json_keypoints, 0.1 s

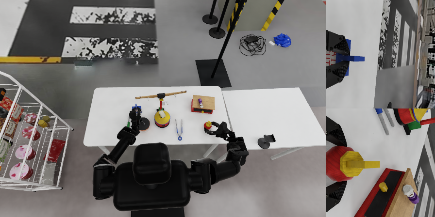R 475 -461 30, 66 56 -50, 65 -76 0, 62. L 638 147 93, 94 4 -35, 4 -100 0, 10. Camera -103 -36 1395, 49 -3 -87, -5 -100 1
{"right": {"points": [396.3, -528.8, 90.0, 448.9, -430.2, 30.0, 502.0, -492.6, 30.0]}, "left": {"points": [525.9, 141.6, 134.6, 639.1, 131.6, 93.1, 637.7, 161.5, 93.0]}}

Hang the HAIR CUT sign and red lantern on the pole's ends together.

{"right": {"points": [408.2, -514.2, 130.5, 477.8, -434.3, 70.6, 503.1, -466.9, 70.7]}, "left": {"points": [515.6, 141.7, 172.9, 628.4, 136.6, 131.1, 627.5, 156.5, 131.1]}}
